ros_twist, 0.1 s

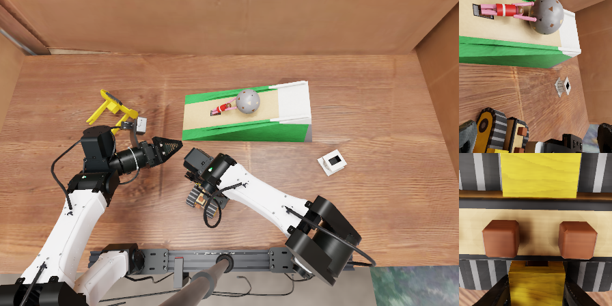R 193 -12 71, 1 1 -100, 87 -50 1, 32. L 300 121 189, 45 -80 -39, -17 -50 85, 83. Camera 53 -33 850, 33 0 -95, -1 -100 0

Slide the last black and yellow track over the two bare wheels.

right_twist: {linear: {x: -0.015, y: -0.020, z: -0.002}, angular: {x: -0.03, y: 0.00, z: 0.01}}
right_gripper: {position: 0.000}
left_twist: {linear: {x: 0.000, y: 0.000, z: 0.000}, angular: {x: 0.00, y: 0.00, z: 0.00}}
left_gripper: {position: 0.083}
